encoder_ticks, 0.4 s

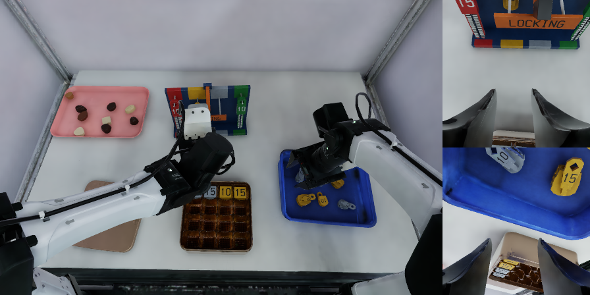R joints 8 94 66 -54 -2 80, 306 -223 98, 14 5 -99, -94 -32 -15, 46. L joints -51 101 66 -6 -46 -33, 365 37 156, 89 6 -44, 8 -100 2, 37. Camera 27 -23 737, 49 1 -87, 1 -100 0
2134,3116,2798,1435,2023,2957,46,1470,3193,2801,1977,1519,1678,37

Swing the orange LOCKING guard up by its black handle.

2088,3116,2730,1416,2034,2932,45,1468,3231,2821,2166,1457,1807,36
